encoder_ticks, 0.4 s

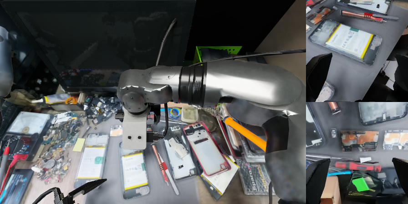R joints -103 -22 86 11 2 -14 75, 241 41 74, -1 0 -100, 0 100 0, 76. L joints 77 47 12 -49 -10 -17 -26, 56 104 67, 49 -69 -53, -82 -58 0, 81. Camera 104 5 426, 51 0 -86, 1 -100 0
881,1801,3030,2174,2066,1892,2906,76,2929,2580,2182,1489,1929,1851,1752,81

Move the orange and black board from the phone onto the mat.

done
